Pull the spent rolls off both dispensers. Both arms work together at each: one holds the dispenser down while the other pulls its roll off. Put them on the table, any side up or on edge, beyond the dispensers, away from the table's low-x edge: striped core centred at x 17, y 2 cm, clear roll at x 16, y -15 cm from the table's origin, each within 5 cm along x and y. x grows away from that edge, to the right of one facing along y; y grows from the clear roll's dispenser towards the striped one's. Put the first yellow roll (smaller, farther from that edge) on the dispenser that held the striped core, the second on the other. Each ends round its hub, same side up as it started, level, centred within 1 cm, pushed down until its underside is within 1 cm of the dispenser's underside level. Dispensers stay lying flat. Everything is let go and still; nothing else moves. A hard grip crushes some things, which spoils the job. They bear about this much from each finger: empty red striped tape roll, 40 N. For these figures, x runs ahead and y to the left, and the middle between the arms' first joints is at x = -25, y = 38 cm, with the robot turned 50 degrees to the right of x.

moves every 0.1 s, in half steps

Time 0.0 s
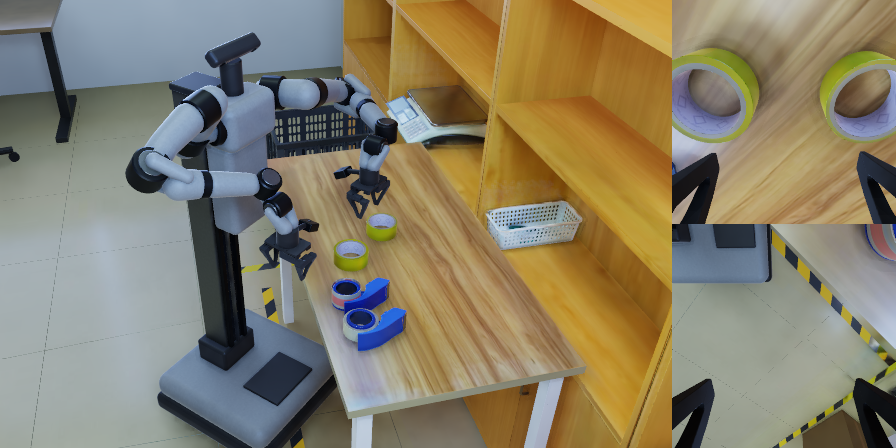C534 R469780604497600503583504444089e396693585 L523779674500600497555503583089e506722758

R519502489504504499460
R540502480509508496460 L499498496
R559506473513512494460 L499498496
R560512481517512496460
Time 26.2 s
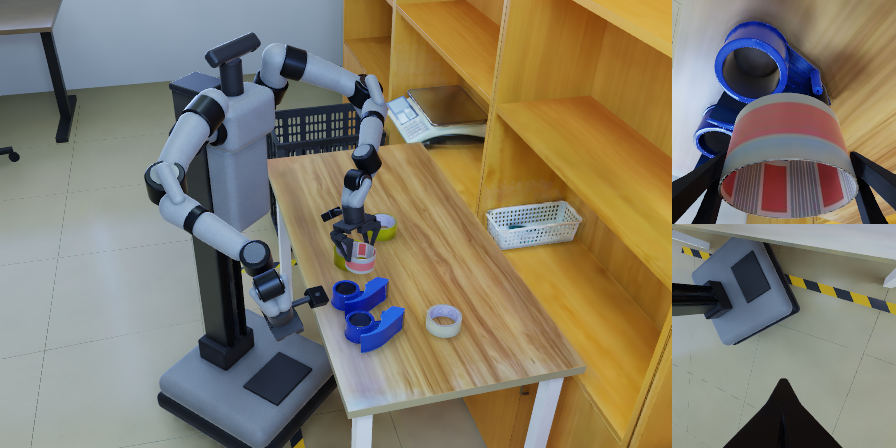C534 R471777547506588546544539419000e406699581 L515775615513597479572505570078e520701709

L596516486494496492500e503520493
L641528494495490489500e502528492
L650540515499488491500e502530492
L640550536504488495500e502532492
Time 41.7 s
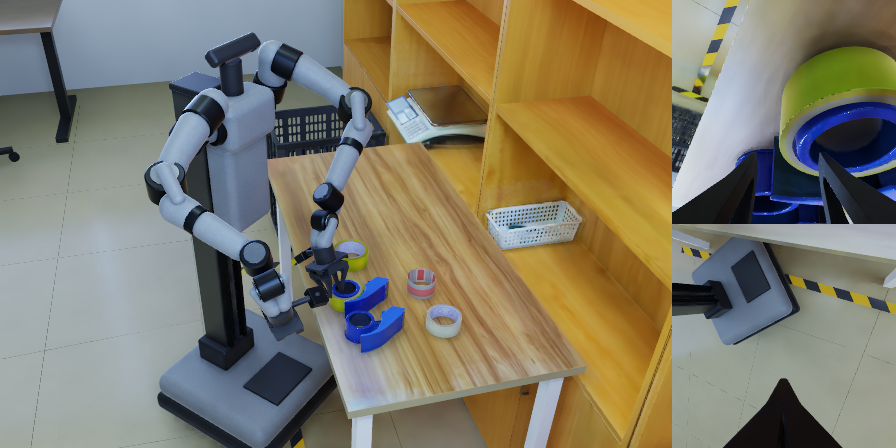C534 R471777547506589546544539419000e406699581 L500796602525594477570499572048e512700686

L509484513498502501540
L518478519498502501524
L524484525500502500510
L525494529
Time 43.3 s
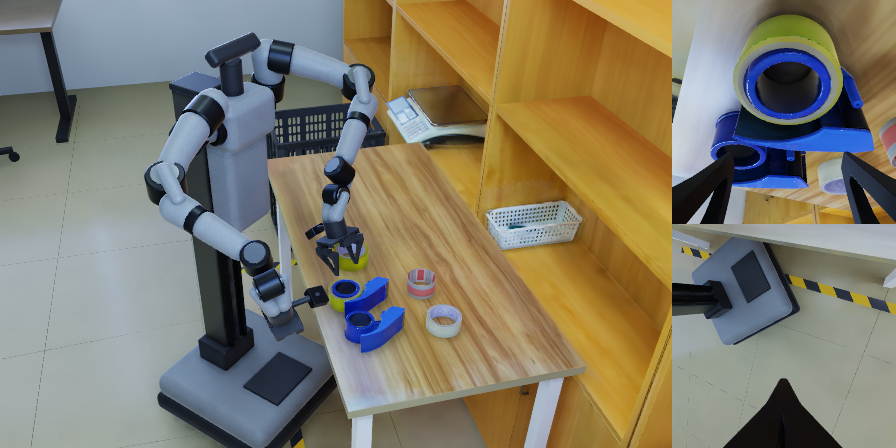C534 R471777547506589546544539419000e406699581 L507780611524594475570501572062e514688697

L505454543502502499487
L505486518
L494504506
L492504506
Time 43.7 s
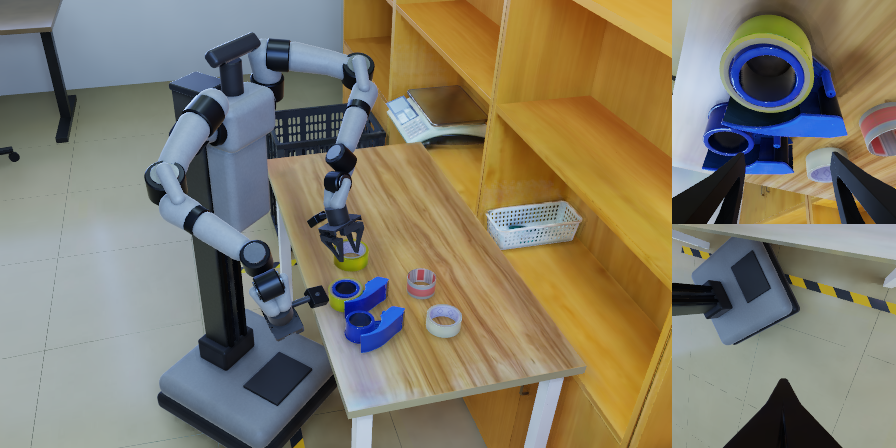C534 R471777547506589546544539419000e406699581 L508776615525594476570500572055e514683702

L492504506
L494502502
hold
hold
L502508511e504504509
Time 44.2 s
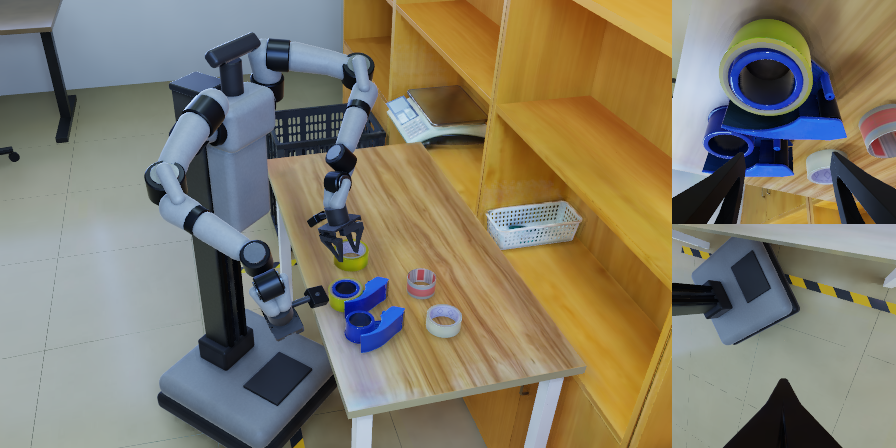C534 R471777547506589546544539419000e406699581 L508776615525594476570499571055e514683703

L510524537499500496500e508514530
L515546572499500491500e515526558
L515558598496498491500e514534582
L507554606494496492500e509534595
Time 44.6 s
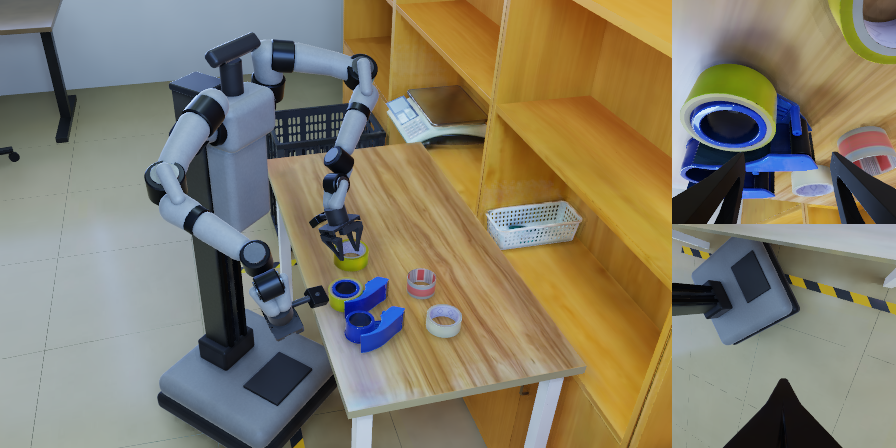C534 R471777547506589546544539419000e406699581 L509785630530592474572496570055e516688713

L488542600491496494500e502532595
L476528586489496498500e494526588
L473514564490496499500e490518572
L486504536492496498500e491510544
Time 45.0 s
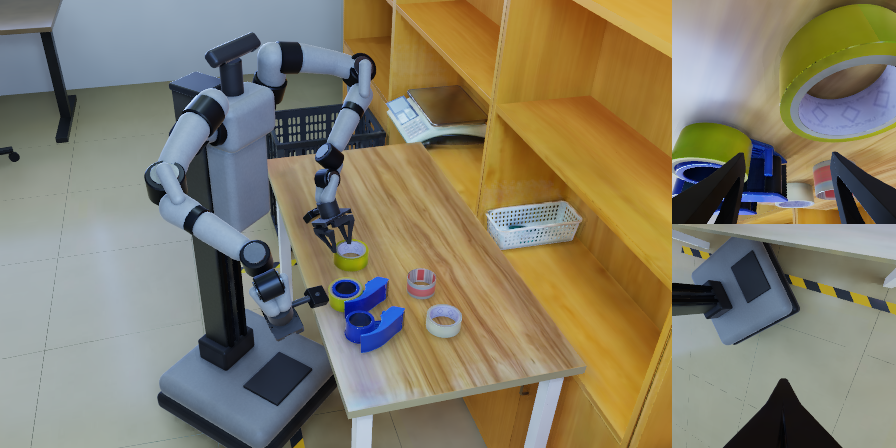C534 R471777547506589546544539419000e406699581 L504791646532590470571499570055e515693729

L496498512e496504519
L504496499
L505494497
L505494497
L504494495
L504494495
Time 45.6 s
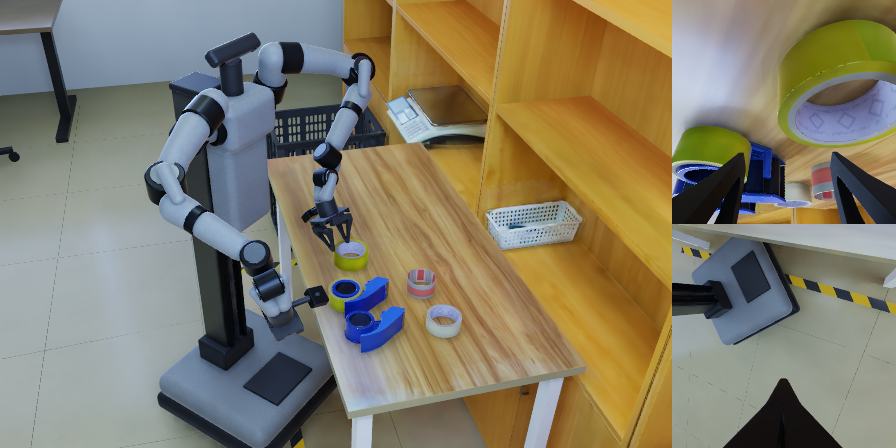C534 R471777547506589546544539419000e406699581 L503791647532589469571499571055e515693731

L504496495
L503498498
hold
hold
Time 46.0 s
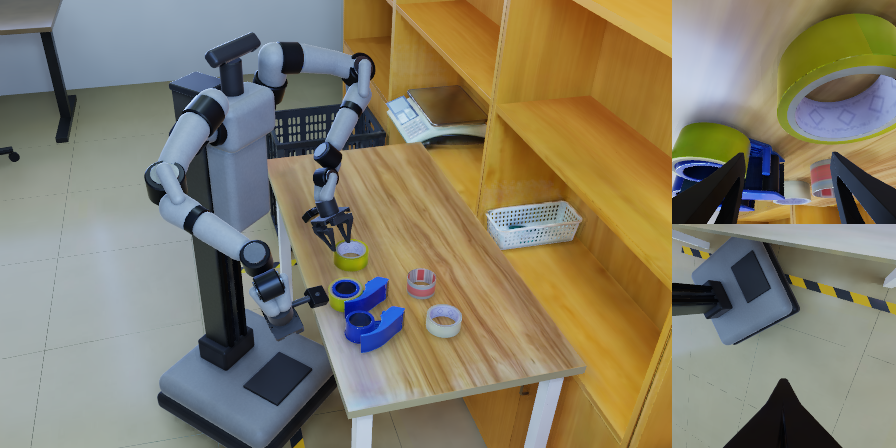C534 R471777547506589546544539419000e406699581 L504791647533589468570499571055e515694730

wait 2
L499526498501500502491
L499554498500500500491
L498556501500500500493
L492542503
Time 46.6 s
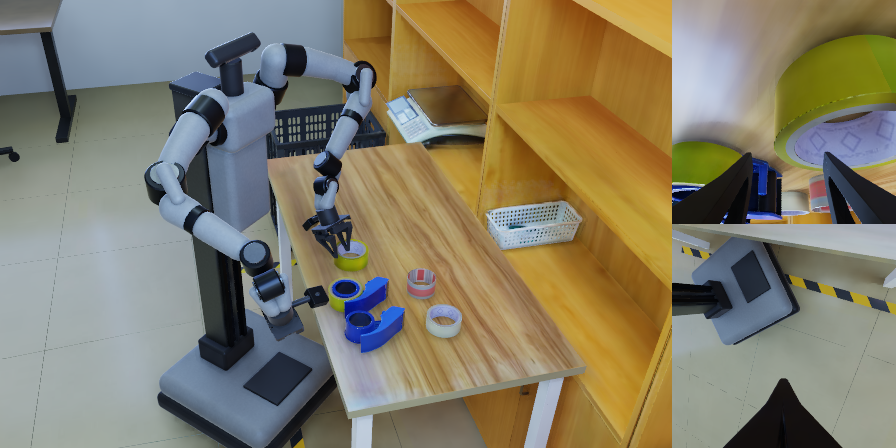C534 R471777547506589546544539419000e406699581 L504798647533589468570499572045e516698729

L494526499501502502483
L500522500501502502484
L498512501501502502465
L498506501500500500473
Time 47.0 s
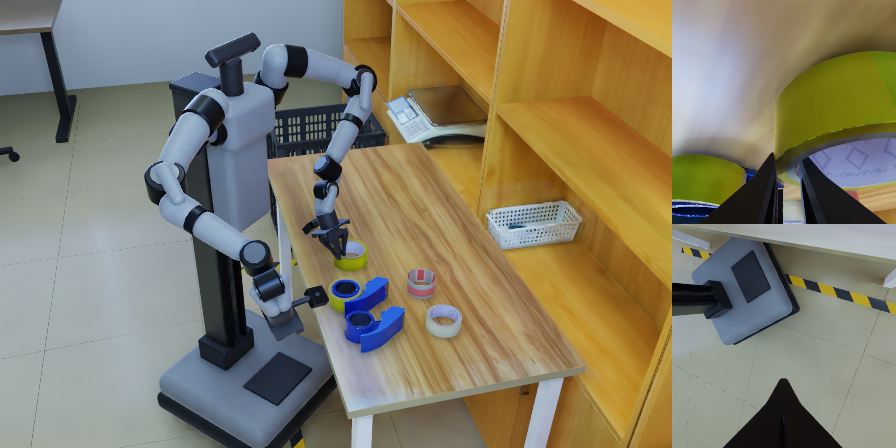C534 R471777547506589546544539419000e406699581 L504801647533589469570500572015e516701728

L498502501500500500487
L497502499500502500487
L498498501500502500487
L498492501
L499472503
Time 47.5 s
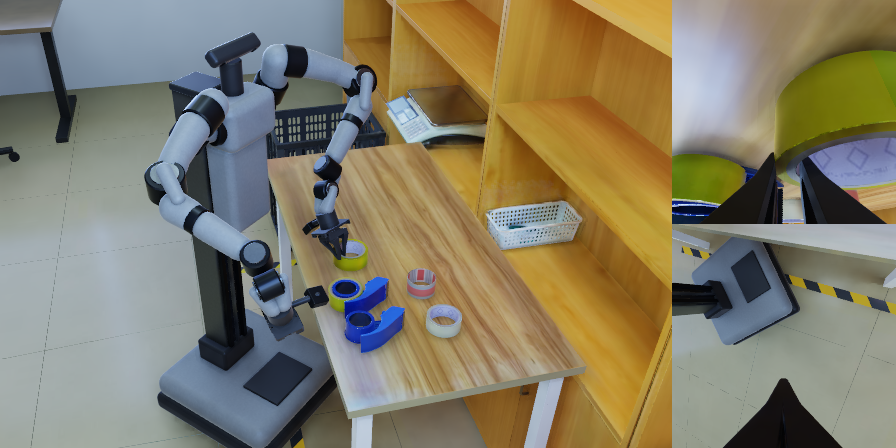C534 R471777547506589546544539419000e406699581 L504800647533589468570500571015e516700728

L500452500
L502430492
L507416486
L509404460
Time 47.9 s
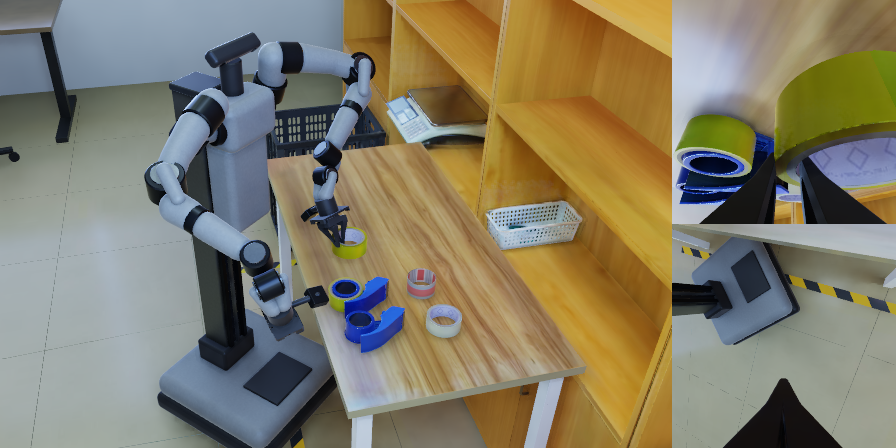C534 R471777547506589546544539419000e406699581 L503787644532589468570500571015e515692730

L509406448
L507410432
L500414425
L496450452
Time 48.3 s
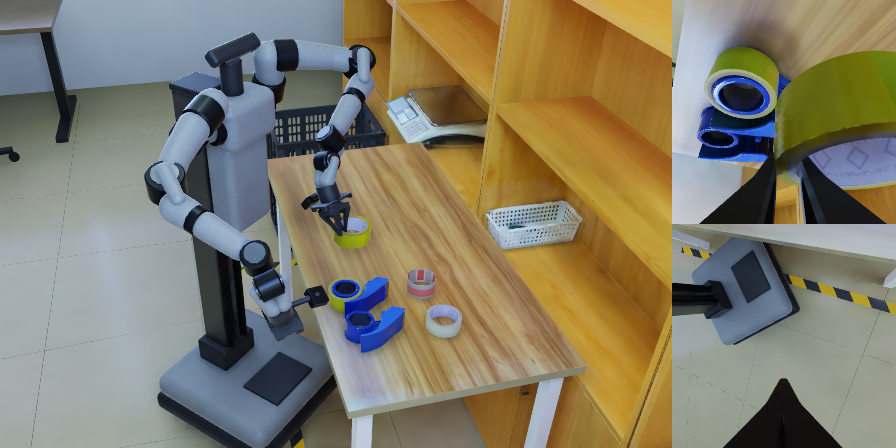C534 R471777547506589546544539419000e406699581 L504769631532589467570501571015e515686726

L500486486
L501508509
L503504505
L502502503
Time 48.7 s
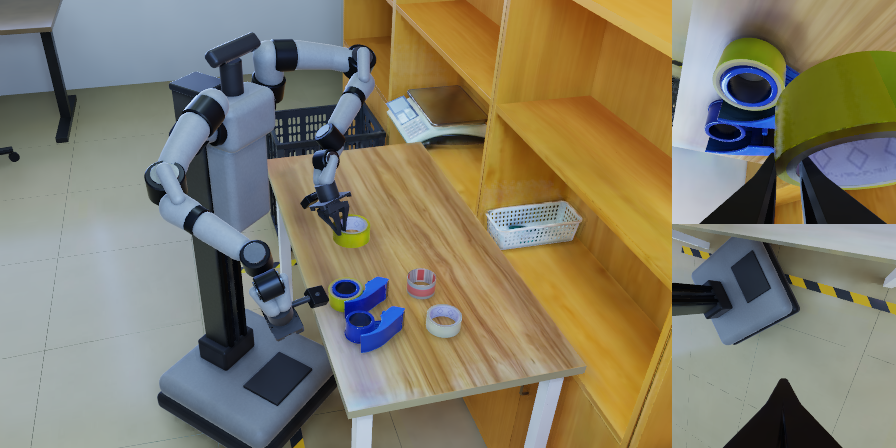C534 R471777547506589546544539419000e406699581 L504768630532589467571501571015e515685724

L502502503
hold
hold
L503504498e502502496
L512510489503500498490e504506485
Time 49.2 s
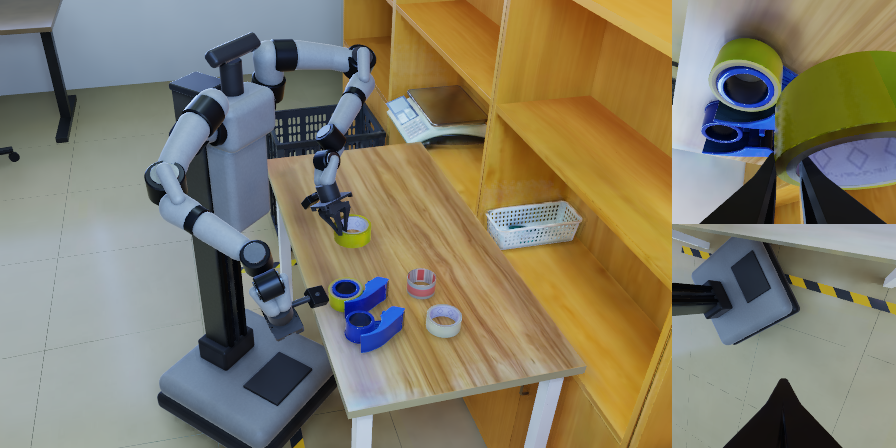C534 R471777547506589546544539419000e406699581 L506769630533589468570499571015e516685723

L520516477504502495490e506510469
L521522459506504494490e509518453
L525524444506506491490e509522438
L529526432507504488490e506526426
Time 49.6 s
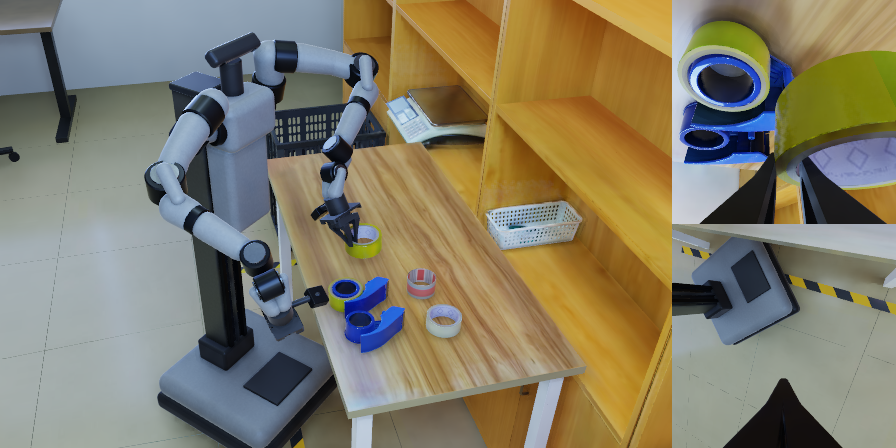C534 R471777547506589546544539419000e406699581 L513774624538589473570491571015e517689714

L527528422507506488490e502530417
L522526411507506488490e496532408
L516522405505504487490e487532402
L505516400505504487490e478532399
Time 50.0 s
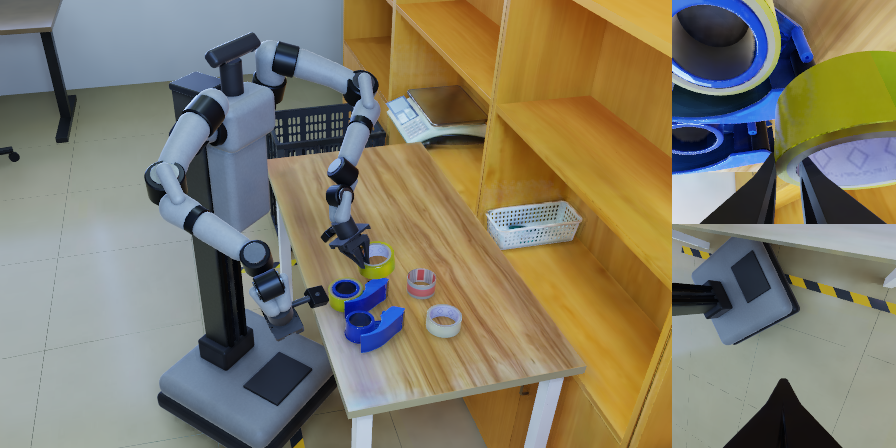C534 R471777547506589546544539419000e406699581 L520780608546586478570480569015e515695696

L496512397507504488490e469530400
L487506398505504489490e460526401
L478502404504502492490e453522406
L468500410506502494490e449518414
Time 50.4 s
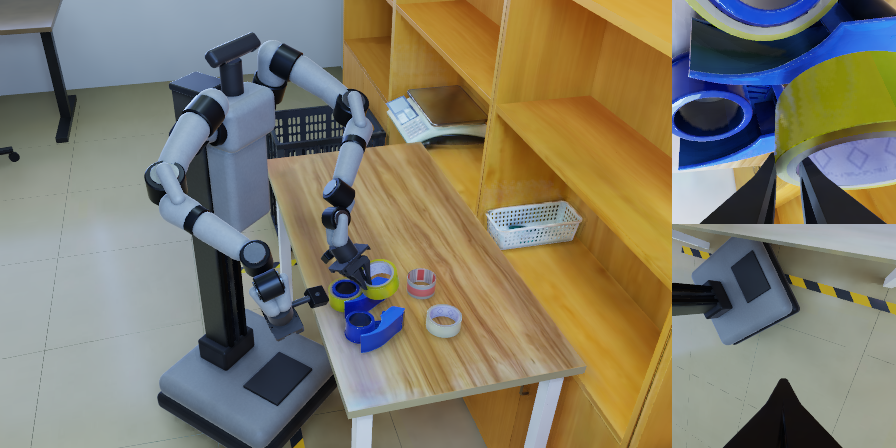C534 R471777547506589546544539419000e406699581 L520783590552584483568471568015e508700678

L462496419504502495490e445514422
L456494431504502495490e444510432
L457492440503500498490e446506442
L459490450503500498490e450504451
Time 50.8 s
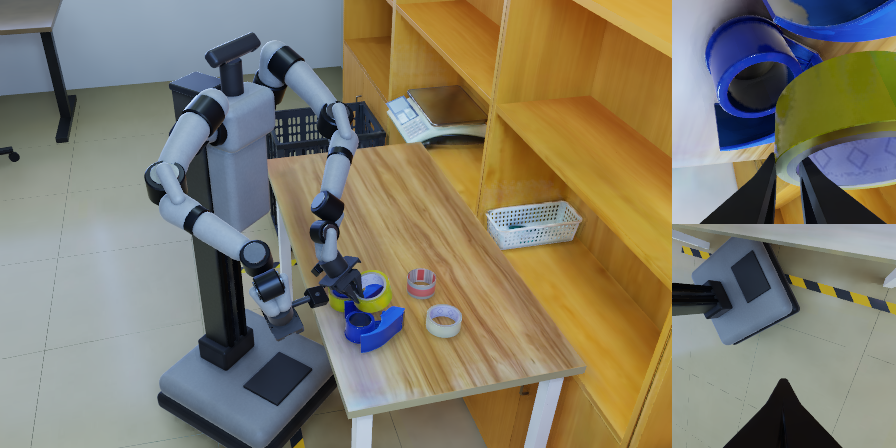C534 R471777547506589546544539419000e406699581 L514782578555583487566467568015e498702665

L465490463e458502463
L470494474502500499490e468500474
L482496483e479500483
L489496491e490500492
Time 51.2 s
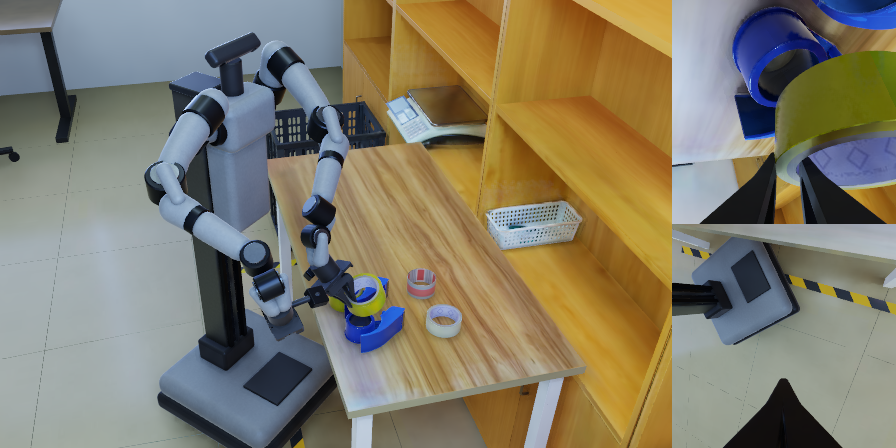C534 R471777547506589546544539419000e406699581 L510781574555583489565466567015e492702660

L494496494
L498498497
L498498497
L495498496
L495498496
L498498497
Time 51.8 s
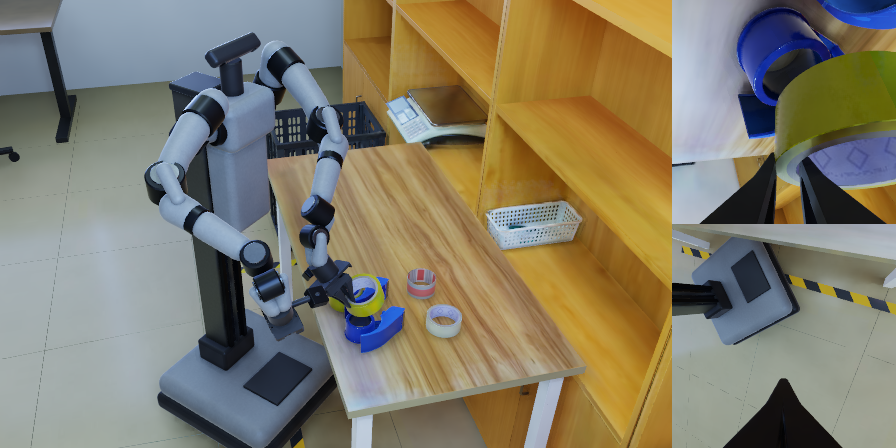C534 R471777547506589546544539419000e406699581 L510781573555583488566466567015e492702660

hold
hold
hold
L489510488499502498490
L479522476496502498490
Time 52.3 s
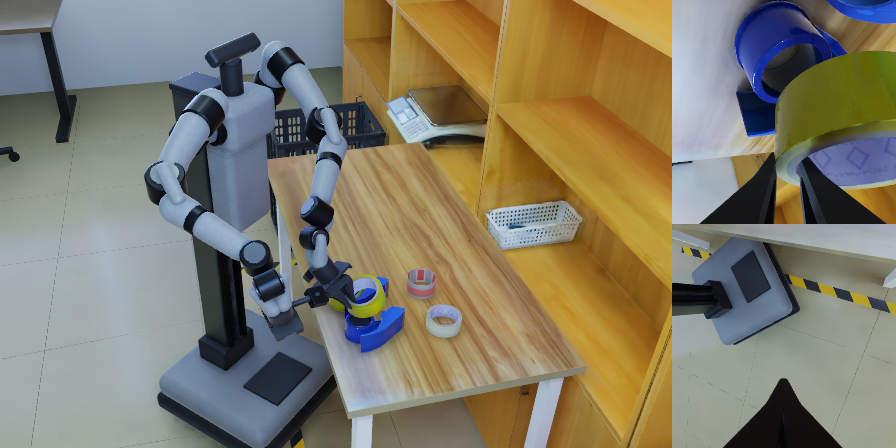C534 R471777547506589546544539419000e406699581 L510782572557582488565465568015e490703658

L464530469494502499490
L460530466494502499490
L472532476
L478536486
